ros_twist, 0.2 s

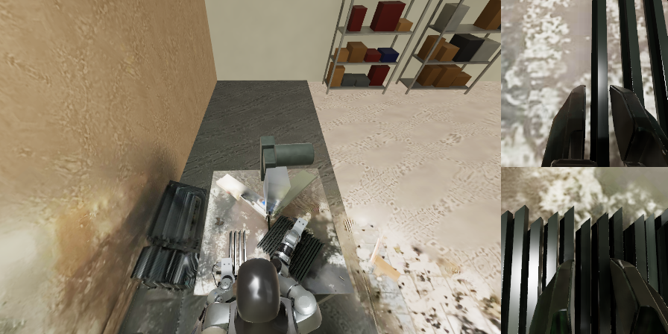R 375 -217 26, 45 -39 -80, -65 -76 0, 25. L 221 145 13, 73 2 -68, 3 -100 0, 18. Camera -53 14 1055, 66 1 -75, -1 -100 -3

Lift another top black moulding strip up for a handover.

right_twist: {linear: {x: 0.001, y: 0.000, z: 0.002}, angular: {x: 0.00, y: 0.00, z: 0.00}}
right_gripper: {position: 0.024}
left_twist: {linear: {x: 0.000, y: 0.000, z: 0.000}, angular: {x: 0.00, y: 0.00, z: 0.00}}
left_gripper: {position: 0.018}
